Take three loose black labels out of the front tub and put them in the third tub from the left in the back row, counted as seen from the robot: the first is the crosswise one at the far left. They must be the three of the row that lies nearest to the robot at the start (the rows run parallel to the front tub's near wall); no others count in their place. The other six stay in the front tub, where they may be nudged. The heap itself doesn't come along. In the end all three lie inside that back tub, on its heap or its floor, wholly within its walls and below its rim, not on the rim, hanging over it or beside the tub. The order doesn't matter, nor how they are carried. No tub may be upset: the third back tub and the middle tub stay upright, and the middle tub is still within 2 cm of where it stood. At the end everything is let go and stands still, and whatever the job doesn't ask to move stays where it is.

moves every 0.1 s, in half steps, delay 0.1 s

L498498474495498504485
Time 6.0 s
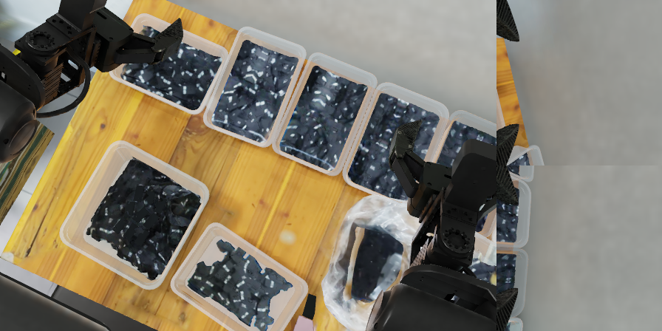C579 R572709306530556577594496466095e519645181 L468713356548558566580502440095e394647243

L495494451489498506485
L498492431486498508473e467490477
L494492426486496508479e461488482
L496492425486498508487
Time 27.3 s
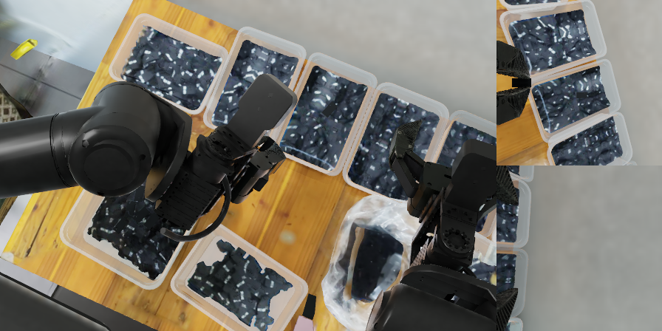C579 R572709306530556577594496466095e519645181 L508715301533587537575499434011e406644272

L569504538505502496500
L543502527
L540516523503502498500
L544532525503504498500e541486524
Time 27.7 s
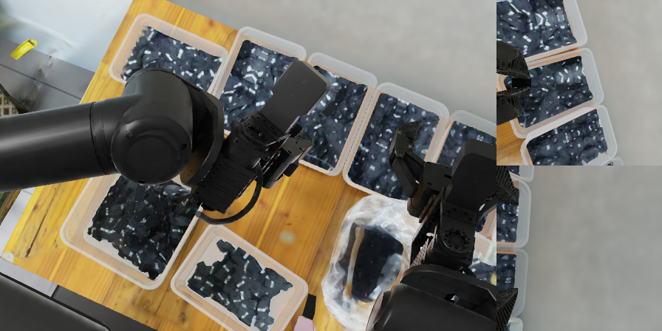C579 R572709306530556577594496466095e519645181 L518717306535585538575499433011e415643275

L544532525e545484526
L535524526504502499500
L526522518
L517524510
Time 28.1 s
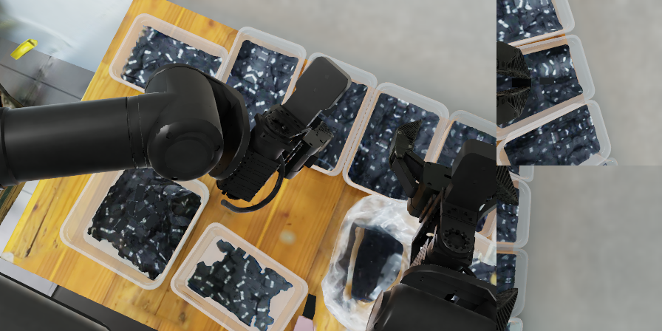C579 R572709306530556577594496466095e519645181 L525723311537584539573499432011e422641278

L513520508
L510514507
L508512507e515490516
L509512506e513488518
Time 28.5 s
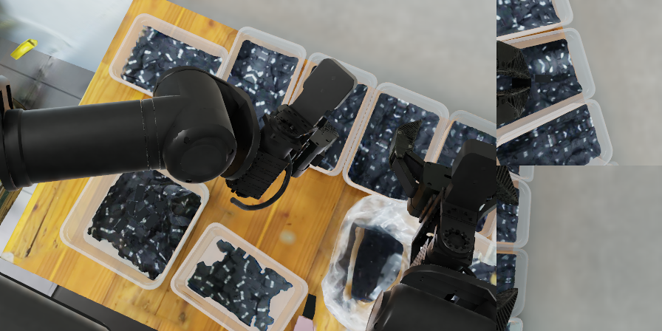C579 R572709306530556577594496466095e519645181 L528727311537584539574499432011e426640277

L507510510
L508510507
L508508504
L504504505
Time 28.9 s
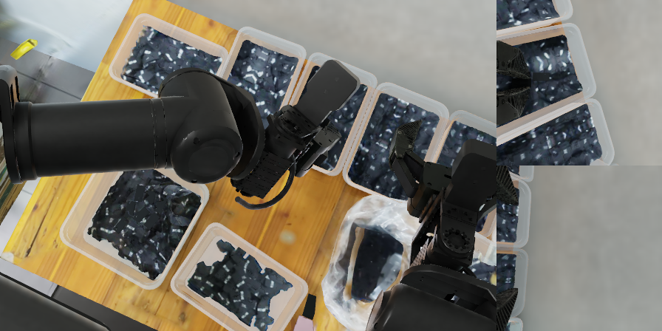C579 R572709306530556577594496466095e519645181 L529730312537584539573499432011e428639279

L504500502
L504498502
L504498502
L502496503
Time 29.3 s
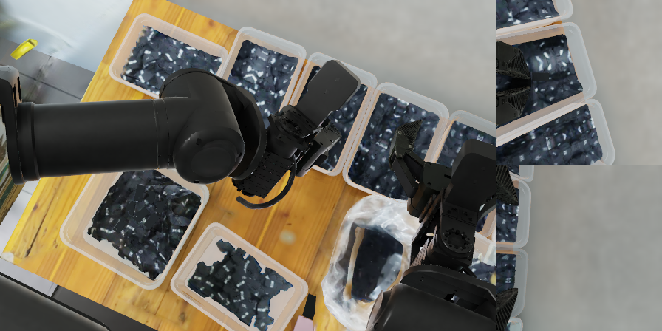C579 R572709306530556577594496466095e519645181 L529730313537584539573500432011e429639279

L501498502
L501498502
L501498502
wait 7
L500500500500500500514
L500500500500500500511
L500500500500500500508
hold
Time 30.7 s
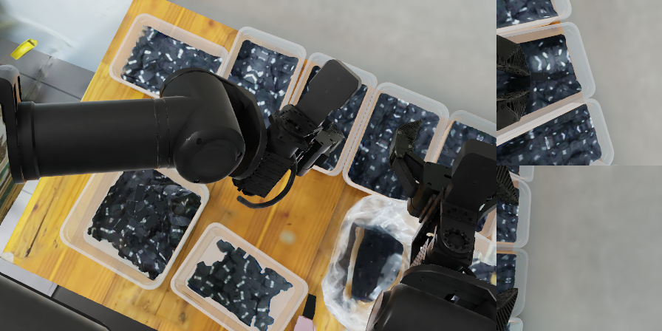C579 R572709306530556577594496466095e519645181 L529730313537584539573500432021e429639279

hold
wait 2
L492474496498500501500
L483450490495498504500
L461430479494498505500
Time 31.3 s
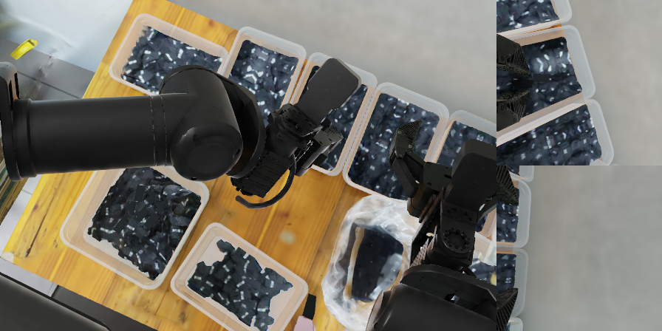C579 R572709306530556577594496466095e519645181 L528727312536585539574500432021e426639280

L439424466492498506500
L431454462491498504500
L435482461492498503500
L431498459494498505500
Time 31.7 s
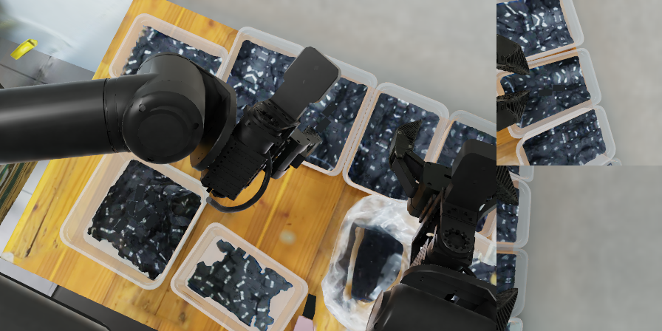C579 R572709306530556577594496466095e519645181 L516715307532588535575500434021e415640281

L457498470e460500500
L455500474495498504500e460500500
L444498469495500504500
L434502462494498505500
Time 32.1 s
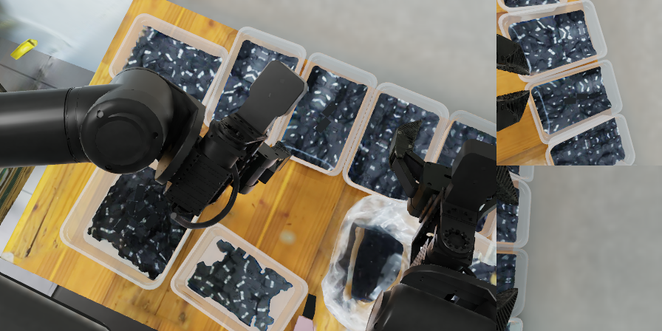C579 R572709306530556577594496466095e519645181 L506714301529590533576500435021e406640280

L451504472495498504500
L455500471495498504500
L443498468495498504500
L434502462494498505500
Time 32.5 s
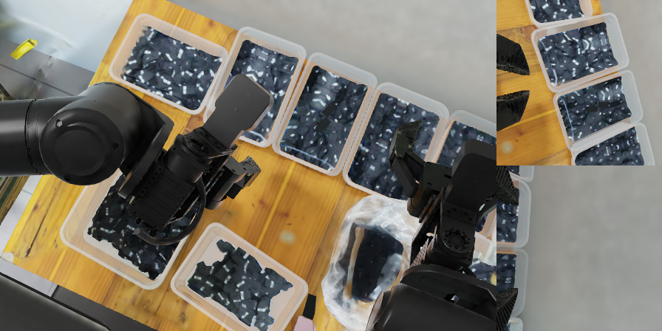C579 R572709306530556577594496466095e519645181 L495714295526592531576500435021e397640278

L452502473495498504500
L454500472494498502500
L443500468492498503500
L431502462494498505500
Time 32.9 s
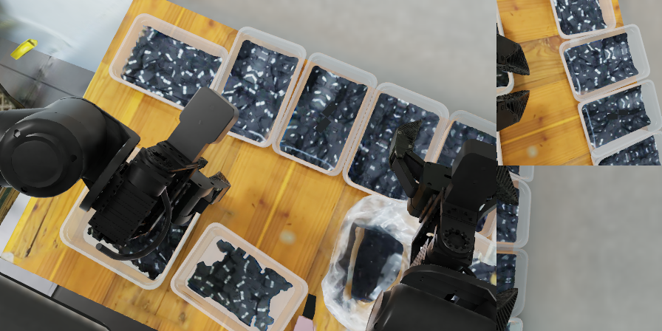C579 R572709306530556577594496466095e519645181 L485713289524593527577499436021e388639276

L455500474e465496477
L453502471495500504500e465494477
L443500468494498505500
L431502462493498508500
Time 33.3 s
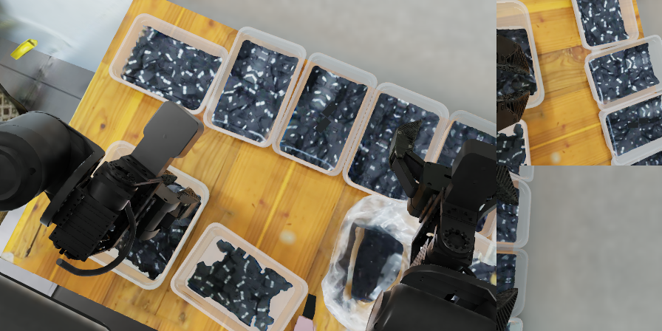C579 R572709306530556577594496466095e519645181 L474713284521595525578499437021e380637273

L454502472495498504500
L454506472495498504500
L445508471
L443510468495500504500
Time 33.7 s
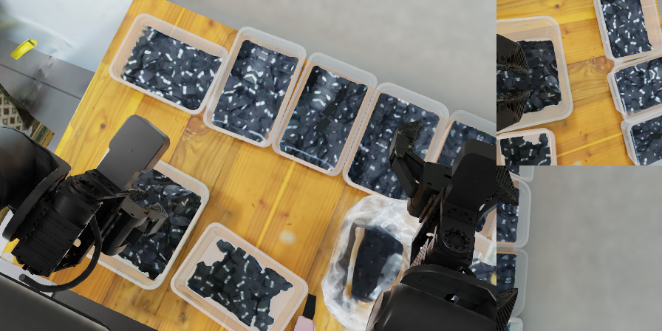C579 R572709306530556577594496466095e519645181 L464714278518596522579500438021e372634271

L451508469495500504500
L474504482
L479506486
L479506486
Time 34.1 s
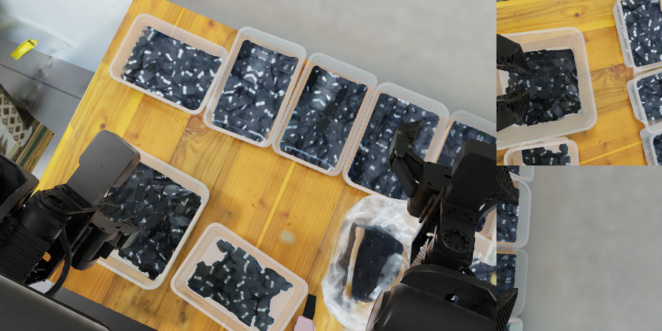C579 R572709306530556577594496466095e519645181 L456715274516597521579500438021e365630269

L475508484
L481508484
L483506488
L485504486
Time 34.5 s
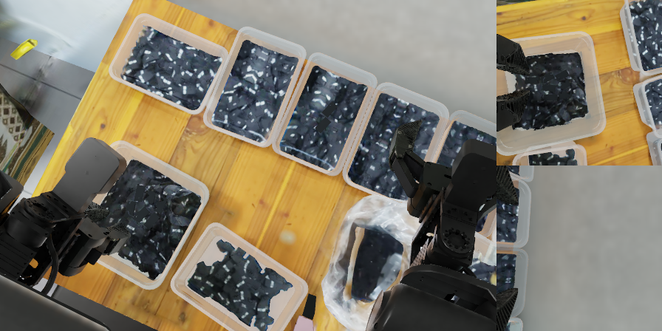C579 R572709306530556577594496466095e519645181 L452716272516596521579500438021e362628268

L486504488
L486506488
L487504490
L491502492e495500486
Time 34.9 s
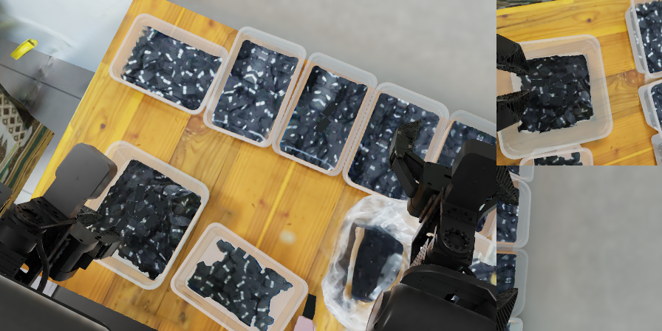C579 R572709306530556577594496466095e519645181 L449717271516596521579500438021e360626268

L498502494e499502488
hold
hold
hold
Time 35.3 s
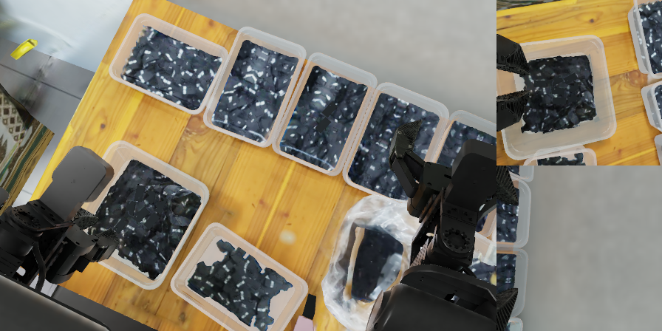C579 R572709306530556577594496466095e519645181 L449717270516597520579500438021e360626266

L505524504
L507546510
L508560514
L509566516
L508556511
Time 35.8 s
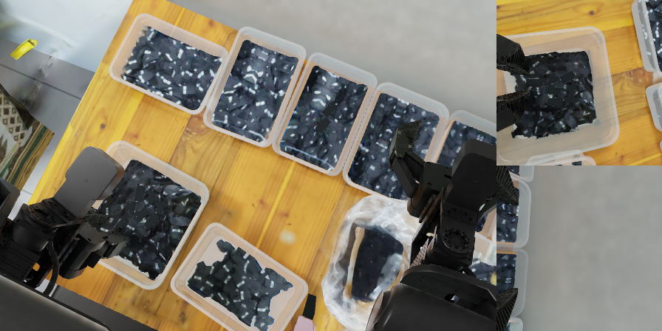C579 R572709306530556577594496466095e519645181 L451726272517597520579499438021e363629266

L507544510
L506528508
L502520506
L502512503
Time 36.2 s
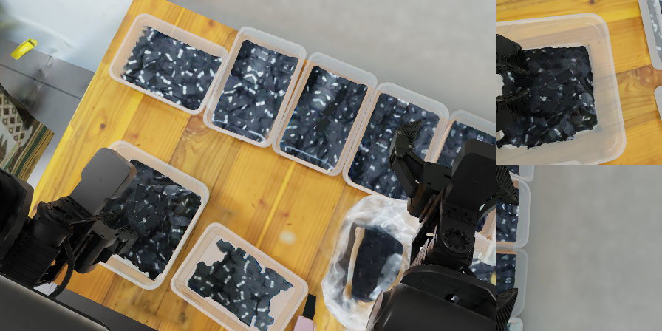C579 R572709306530556577594496466095e519645181 L452734273516597520579500438021e366632265

L501508502
L502502503500500500495
L501502502500500500495
L501500502500500500494
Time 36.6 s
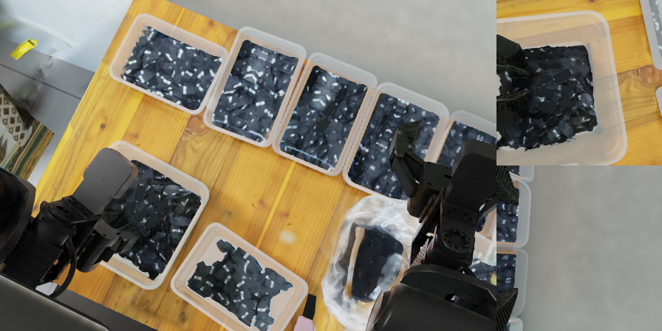C579 R572709306530556577594496466095e519645181 L452735274516597520579500438020e367633265

L498500501500500500494
L498500501500500500494
L500500500500500500495
L500500500500500500495
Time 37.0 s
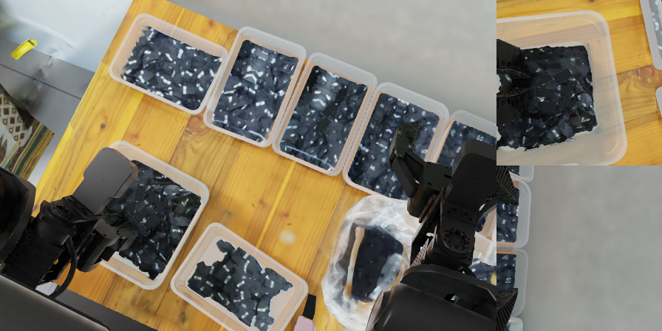C579 R572709306530556577594496466095e519645181 L452735274516597520579500438013e367633265

L500500500500500500495
L500500500500500500495
L500500500500500500495
L500500500500500500495
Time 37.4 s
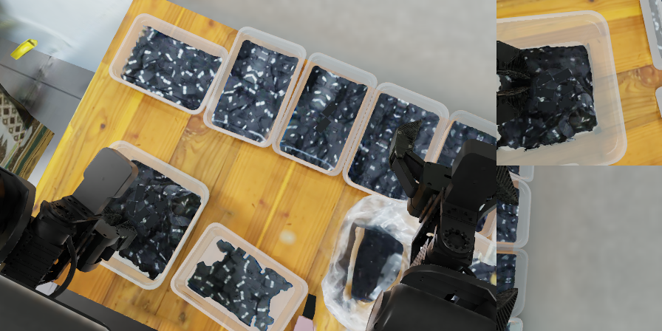C579 R572709306530556577594496466095e519645181 L452735274516597520579500438011e367633265

L500488500500500500507
L501474502
L508444507505502496500
L513424510510504493500
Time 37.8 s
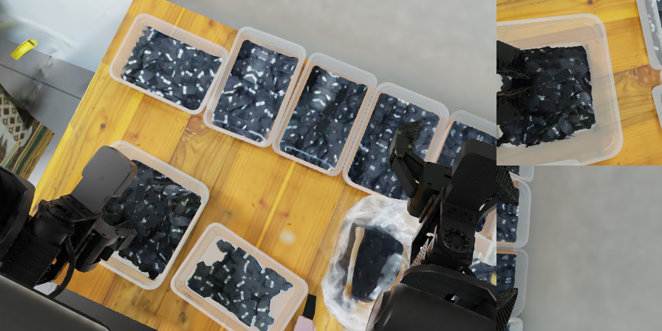C579 R572709306530556577594496466095e519645181 L452731274517596521579500438011e366632265

L520420510513506488500
L524426512515506486500e475482494
L514458505508504491500e486492491
L503488498
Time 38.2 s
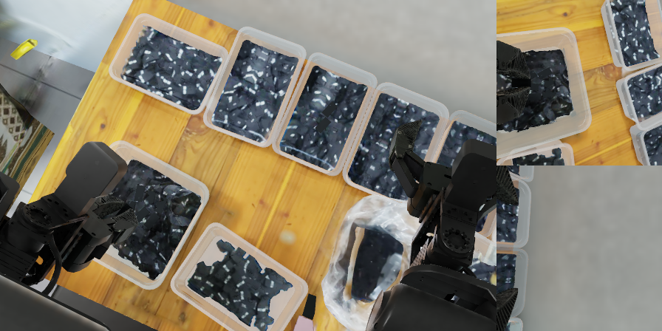C579 R572709306530556577594496466095e519645181 L457717276525593528576499435011e362628266

hold
hold
hold
L522494513
L547490522502500499500
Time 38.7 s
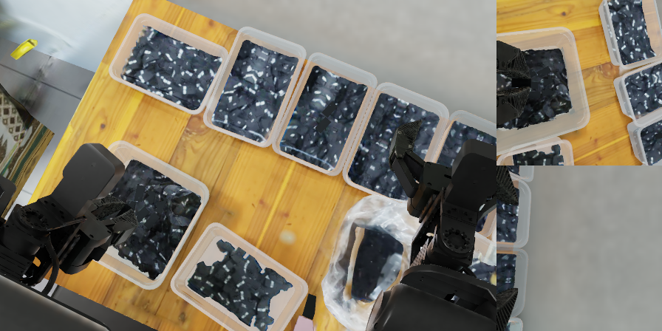C579 R572709306530556577594496466095e519645181 L457716276526593528576499435011e362628265

L567488535505500496500
L569492535
L571492534505500496500
L547494525
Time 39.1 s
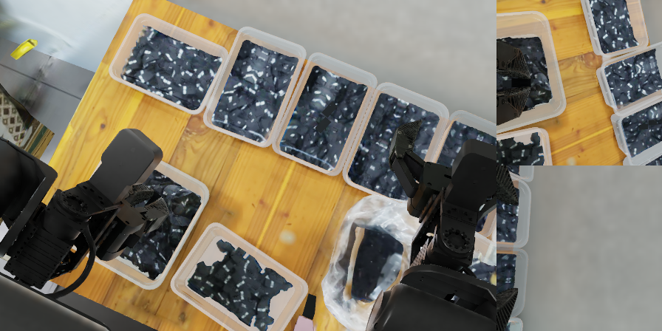C579 R572709306530556577594496466095e519645181 L469715281527592529576499435011e371634267

L543498523
L555502526503502500500
L573498533505502496500
L543498520
